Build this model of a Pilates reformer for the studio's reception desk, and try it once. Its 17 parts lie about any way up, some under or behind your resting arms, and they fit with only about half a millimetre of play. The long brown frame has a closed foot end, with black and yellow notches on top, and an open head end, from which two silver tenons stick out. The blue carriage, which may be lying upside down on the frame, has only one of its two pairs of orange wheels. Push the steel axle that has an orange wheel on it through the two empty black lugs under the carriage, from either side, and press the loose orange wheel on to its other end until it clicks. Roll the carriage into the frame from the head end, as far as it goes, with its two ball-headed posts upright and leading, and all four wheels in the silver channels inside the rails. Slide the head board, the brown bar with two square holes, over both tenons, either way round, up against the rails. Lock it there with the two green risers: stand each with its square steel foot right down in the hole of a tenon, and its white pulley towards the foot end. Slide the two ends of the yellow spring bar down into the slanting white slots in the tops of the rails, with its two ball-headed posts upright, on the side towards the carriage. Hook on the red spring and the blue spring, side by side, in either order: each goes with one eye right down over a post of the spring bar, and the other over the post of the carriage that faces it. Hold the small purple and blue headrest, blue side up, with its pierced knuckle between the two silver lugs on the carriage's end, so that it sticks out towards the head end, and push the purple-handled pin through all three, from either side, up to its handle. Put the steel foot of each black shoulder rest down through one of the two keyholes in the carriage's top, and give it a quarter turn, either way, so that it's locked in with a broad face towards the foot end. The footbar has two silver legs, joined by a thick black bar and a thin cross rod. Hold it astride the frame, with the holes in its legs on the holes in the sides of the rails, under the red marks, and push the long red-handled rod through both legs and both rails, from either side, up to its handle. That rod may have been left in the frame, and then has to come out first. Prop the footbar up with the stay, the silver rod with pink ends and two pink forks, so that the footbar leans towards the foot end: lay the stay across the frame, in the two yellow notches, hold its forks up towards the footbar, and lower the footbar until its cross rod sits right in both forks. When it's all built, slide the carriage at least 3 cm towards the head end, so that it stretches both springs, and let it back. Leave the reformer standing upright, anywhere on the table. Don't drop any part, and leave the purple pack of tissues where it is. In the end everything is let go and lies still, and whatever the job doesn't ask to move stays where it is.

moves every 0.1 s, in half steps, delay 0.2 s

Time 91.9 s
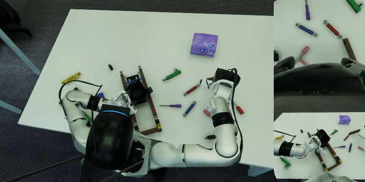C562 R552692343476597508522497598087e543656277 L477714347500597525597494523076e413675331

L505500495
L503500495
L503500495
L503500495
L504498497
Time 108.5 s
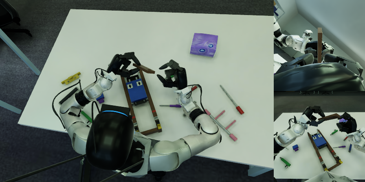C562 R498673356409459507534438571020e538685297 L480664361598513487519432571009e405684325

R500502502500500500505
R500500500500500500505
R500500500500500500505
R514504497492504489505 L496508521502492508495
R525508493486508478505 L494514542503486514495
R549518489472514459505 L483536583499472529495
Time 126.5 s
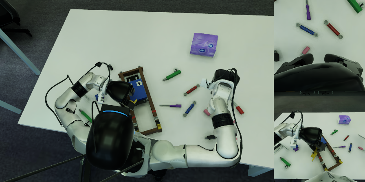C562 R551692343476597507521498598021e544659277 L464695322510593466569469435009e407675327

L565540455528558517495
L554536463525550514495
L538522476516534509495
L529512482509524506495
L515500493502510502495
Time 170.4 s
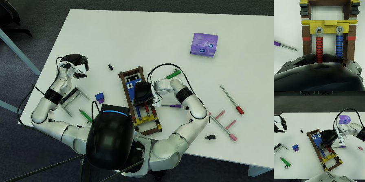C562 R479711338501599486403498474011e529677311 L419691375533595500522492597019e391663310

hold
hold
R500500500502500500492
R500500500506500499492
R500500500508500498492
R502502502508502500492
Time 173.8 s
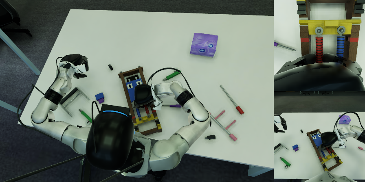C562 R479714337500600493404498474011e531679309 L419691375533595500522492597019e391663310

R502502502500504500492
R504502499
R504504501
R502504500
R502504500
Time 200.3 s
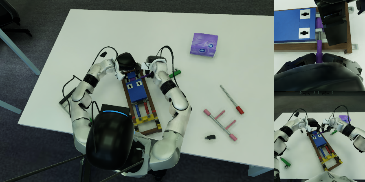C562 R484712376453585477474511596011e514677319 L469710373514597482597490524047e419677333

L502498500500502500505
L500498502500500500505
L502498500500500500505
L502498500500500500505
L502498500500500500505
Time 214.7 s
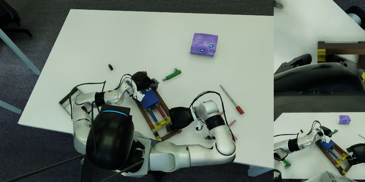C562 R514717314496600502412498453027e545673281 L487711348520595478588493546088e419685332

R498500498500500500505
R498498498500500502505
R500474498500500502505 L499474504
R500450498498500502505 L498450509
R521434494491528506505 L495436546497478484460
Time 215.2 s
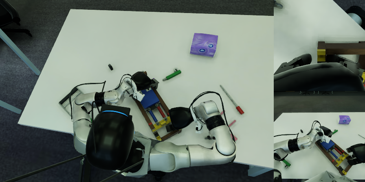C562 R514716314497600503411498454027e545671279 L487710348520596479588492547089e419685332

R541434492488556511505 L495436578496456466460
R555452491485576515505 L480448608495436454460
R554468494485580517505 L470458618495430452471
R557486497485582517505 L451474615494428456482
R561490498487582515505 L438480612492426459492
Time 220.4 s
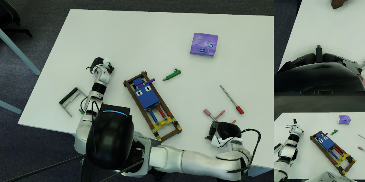C562 R549723302453588500495497600011e541655265 L435720404557569545443493582023e426692330

hold
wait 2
L498478498
L498452498498500502490
L485454487490510531490
L473468479482520556490
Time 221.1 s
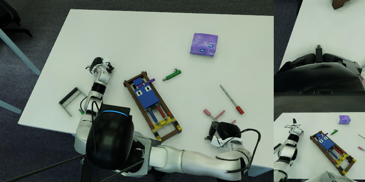C562 R549723302453588499494498600011e541655265 L435718404557568545443494582023e426692330

L462490471478524576490
L459498469477524580490
L457500470477524582490
L455498470477524582490
L455498470475524580490
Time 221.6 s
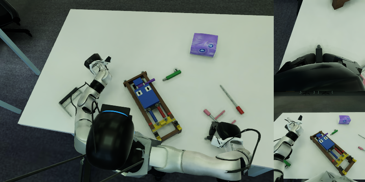C562 R549723302453588499494498600011e541655265 L429715399524594525464484592023e421685332

L454496470477524580490
L454496470477524580490
L452496471477526582490
L459506477481520569490
L466514482486516556490
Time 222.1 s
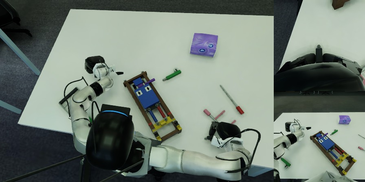C562 R549723302453588499494498600011e541655265 L421718391469595508492490599023e417681332

L478524492494508532490
L487528498499504516490
L493518503
L491500506507496503490
L493492505506496501490
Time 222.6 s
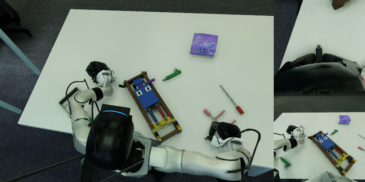C562 R549723302453588499494498600011e541655265 L418725387448585504504498600023e417682332

L493492505506496499490
L493492505
L493492505
L493494503
L496496501
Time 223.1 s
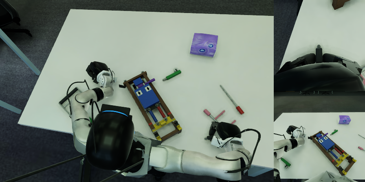C562 R549723302453588499494498600011e541655265 L417725388448585505503496600023e418683332

hold
hold
hold
hold
L500502500
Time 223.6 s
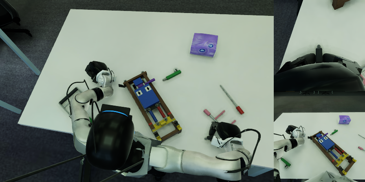C562 R549723302453588499495498600011e541655265 L417724388448585506502495600023e418683332

L500504500
L500510500
L500514500498500500490
L500514500
L500512500
L500510498
L502508500
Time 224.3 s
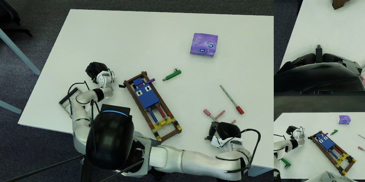C562 R549723302453588499495498600011e541655265 L416726388448585505502495600023e418684331

L502506500
L502504500
L500504500
L500504500
hold
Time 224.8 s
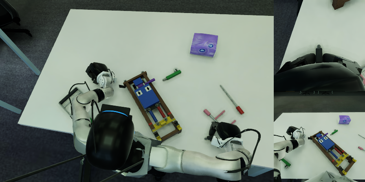C562 R549723302453588499495498600011e541655265 L416727388448585505502495600023e418685331

L502504498
L502504498
hold
L502502498498500498520
L502502498498500498520
L502502498498500500516
L500502498498500500511
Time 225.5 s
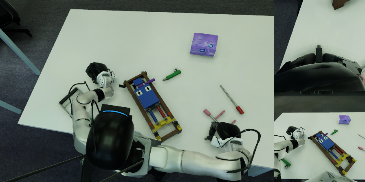C562 R549723302453588499494498600011e541655265 L416727388448585505502495600024e418685331

L500502498498500500509
L500502498498500500507
L498502498498500500506
L498502498498500500506
L500502500500500500506
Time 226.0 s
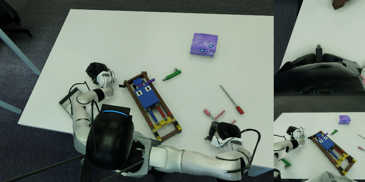C562 R549723302453588499494498600011e541655265 L416727388448585505502495600030e418685331

L500502500500500500506
L500502498500500500506
L500502498500500500506
L508480498500500500506
L512458500500498500506
L511450504504502477510
L504452509510502455509
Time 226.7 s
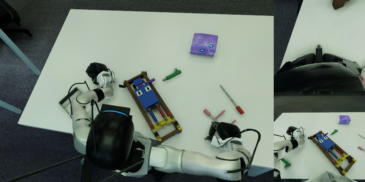C562 R549723302453588499494498600011e541655265 L417726387449586501501499600032e416684331

L497468507509502433508
L505478507510504425507
L508480511511506418506
L505474515515504418505
L503470518517502417505
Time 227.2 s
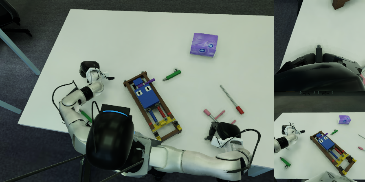C562 R549723302453588499494498600011e541655265 L415721386488599501498499600036e406679326

L508468519517502417505
L499466518517502417505
L493466518517500417505
L495466517516500426505
L495466517516498438505
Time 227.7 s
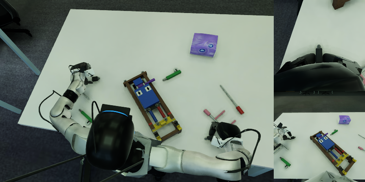C562 R549723302453588499494498600011e541655265 L413719386546589503495499600036e397681319

L495468515514498455505
L496474511510500468505
L498478509509500482500
L498482509509498492500
L500484508507498497500
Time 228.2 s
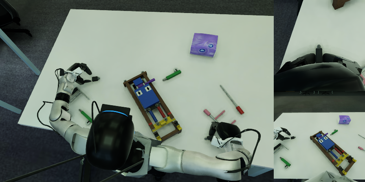C562 R549723302453588499494498600011e541655265 L412715387571570507494496600036e396683317

L500484508506498497500
L500484508506498497500
L500484508506498499500
L499486506506498499500
L501490506
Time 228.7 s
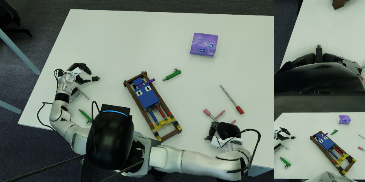C562 R549723302453588499494498600011e541655265 L411714387572569508493496600037e396683317

L499492504
hold
hold
hold
hold
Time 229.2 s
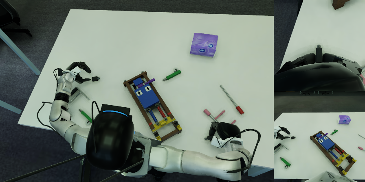C562 R549723302453588499494498600011e541655265 L412713388572569510492494600037e396683316

L500506498499498506500
L500512498498496511500
L503526495498494521500
L505536493497492525500
L505536493496494523500
L507530497497496515489
L509526496498498509489
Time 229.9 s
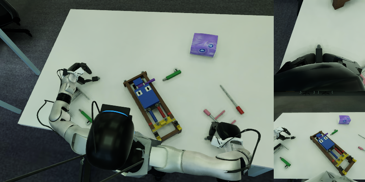C562 R549723302453588499494498600011e541655265 L412716388563576513488493599037e396683316

L512524498499500506493
L510522498
L508520498
L507518497
L507518497
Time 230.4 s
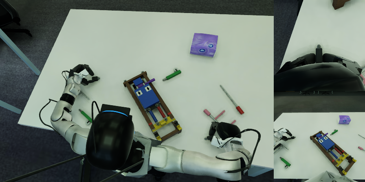C562 R549723302453588499494498600011e541655265 L414720388561578514487492599031e397685317

L506516497
L504512497
L502508498498502502471
L502508498498502502471
L502508498498502502481
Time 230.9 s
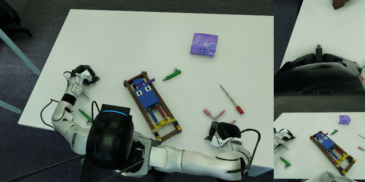C562 R549723302453588499494498600011e541655265 L415721388561578514487492599023e397686317

L502508498498502502482
L502508498498500502482
L502506498
L501506496
L501506496
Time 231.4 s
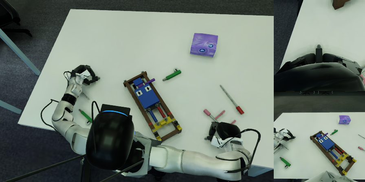C562 R549723302453588499494498600011e541655265 L415721388560579514487492599022e398686317

L501506496
L501506496
L501506496
L501506496
L501506496
R500478502 L501506496
R498454502502498500493 L501506496
R472442534523482493493 L501506496
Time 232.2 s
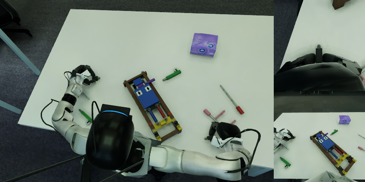C562 R549723301453588498494499600011e541655265 L415721388560579515487491599022e398686317

R449444565546466485493 L501506496
R430454583557452479493 L501506496
R428462583558448474493 L501506496
R429464585560448474493 L502504498
R429464587562448474493 L502504498
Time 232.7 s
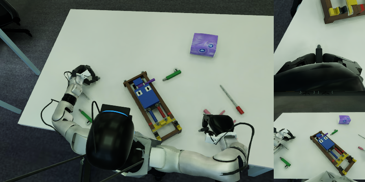C562 R540713310459591510474478594011e539651265 L415721388560579515487491599022e398686317

R429460587564448473493 L501506496
R429458587564448473493 L502504498
R429456587564448473493 L502506498
R432454589566448473493 L501506496
R429452587566448473493 L501504496
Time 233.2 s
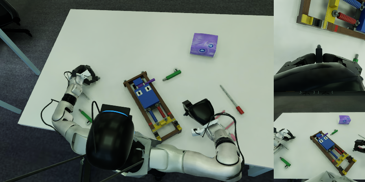C562 R525708328466587535438451561011e542659267 L415721388559579515487491599022e398686317

R433452586566450473493 L502504498
R435452586566452471493 L502506498
R439452585566452471493 L499506496
R445456572558458474493 L501504496
R455462562549464478493 L502504498
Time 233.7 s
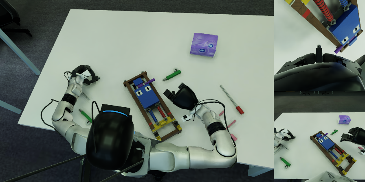C562 R507700348460569560414448502011e545675280 L415721388559579515487491599022e398686317

R470468543536474487493 L500504498
R477474531527480491493 L500504498
R489478516517490495493 L500504498
R492474510512494500493 L500504498
R494474503509496502493 L502504498
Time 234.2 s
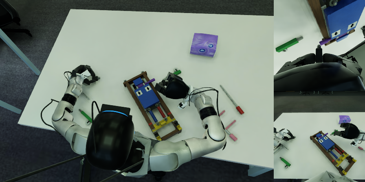C562 R500698357455560566411461475011e542681292 L415721388560579515487491599022e398686317

R493474503509496502493 L500504498
R493472503509496502493 L502504498
R493472503509498502493 L500504498
R494478503507498503493 L502504498
R496484503507498503493 L502504498
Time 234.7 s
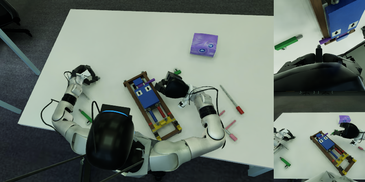C562 R500697357455559567411462474011e541681293 L415721388560579515487491599022e398686317

R498490502 L502504498
R500494502 L502504498
L500504498
L500504498
L502504498
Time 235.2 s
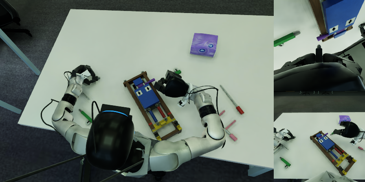C562 R500695357454557568412461472011e541680294 L415721388560579515487491599022e398686317

L502504498
R486504501498496492493 L502504498
R473510499499490482493 L502504498
R447522498497480464493 L500504498
R430534495495474452493 L502504498
R430534495495474452493 L502504498
R442536495494478456493 L500504498
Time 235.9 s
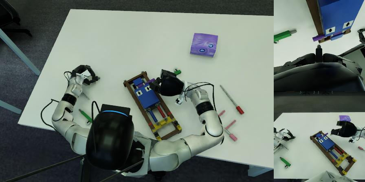C562 R492695358456563564410475463011e539679298 L415721388560579515487491599022e398686317

R460532495494484467493 L502504498
R475526497495490474493 L502504498
R492518500497496484493 L502504498
R500512500498500492493 L500504498
R502508500 L500504498
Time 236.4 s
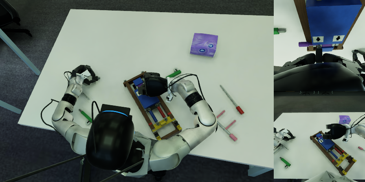C562 R482699357464573558412494452011e535677305 L415721388560579515487491599022e398686317

R502506500 L502504498
R502506500 L502504498
R502506500 L500504498
R502506500 L502504498
R502506500 L502504498
R502504500 L500504498
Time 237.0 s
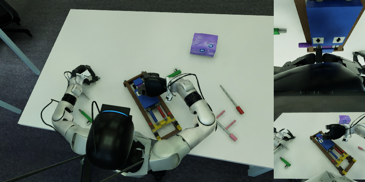C562 R483700357465574558412495452011e535676305 L415721388560579515487491599022e398686317

L502504498
L502504498
L502504498
R500502500 L502504498
R500502498 L502504498
R500504498 L502504498
R500504498 L502504498
R500506500 L499504496
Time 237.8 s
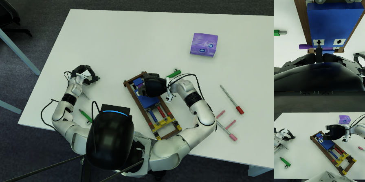C562 R483701357465574557412495453011e535677305 L415721388560579515487491599022e398686317

R500506500 L502504498
R500506500 L502504498
R498506500 L500504498
R498506500 L502504498
R498506500 L502504498
